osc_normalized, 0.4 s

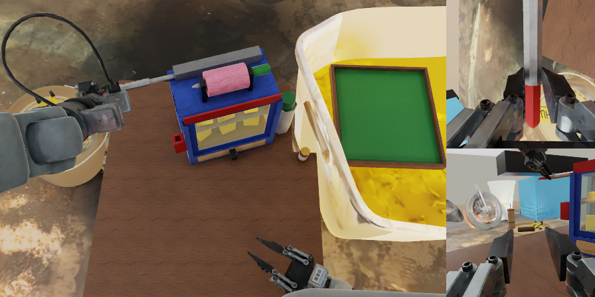R 231 15 140, 48 87 14, 87 -48 0, 33. L 536 347 237, 72 1 -70, -68 -21 -70, 16. Camera 94 79 969, 40 1 -92, 4 -100 0

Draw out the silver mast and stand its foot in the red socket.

[0.000, 0.000, 0.000, 0.000, 0.000, 0.000, 0.33, -0.115, -0.037, -0.006, -0.360, -0.139, 0.098, 1.00]
